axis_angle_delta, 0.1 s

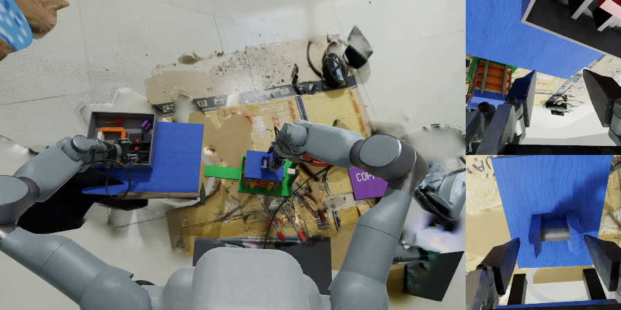R 505 -98 215, 2 24 -97, -100 7 0, 63. L 500 367 268, 34 -49 -80, 84 53 3, 44. Camera 71 31 1518, 33 1 -95, 6 -100 1

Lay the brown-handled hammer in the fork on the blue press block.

right position: -0.2 -0.8 3.5; rotation: 0.71 0.18 0.68 0.7; gripper: 6.4
left position: -5.7 -1.8 -1.0; rotation: 0.19 0.16 -0.97 11.4; gripper: 4.4
